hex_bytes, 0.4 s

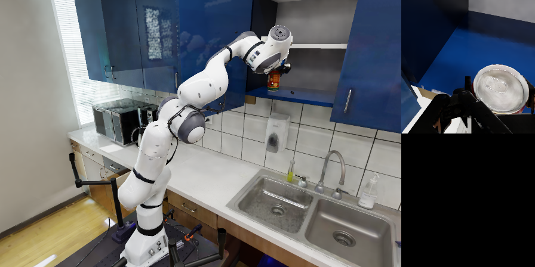R 372 136 1142, 26 52 82, 96 -3 -29, 58. Camera 1080, 0 37 93, 100 0 0

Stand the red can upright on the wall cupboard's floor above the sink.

8F57F9B237FA7F3800CA2
